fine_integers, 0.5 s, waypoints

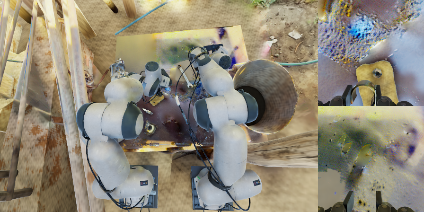R 788 -236 127, 61 7 -79, 12 -99 0, 35. L 565 108 67, 3 -1 -100, -86 -51 -2, 35. Camera 75 25 1150, 34 6 -94, 2 -100 -6
78801,-23634,12682,-29290,-1797,-10063,3463,56467,10790,6685,-27244,15454,-533,3521

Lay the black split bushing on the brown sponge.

78791,-23638,12685,-29294,-1798,-10059,3487,54264,11609,4167,-27148,15455,-977,0
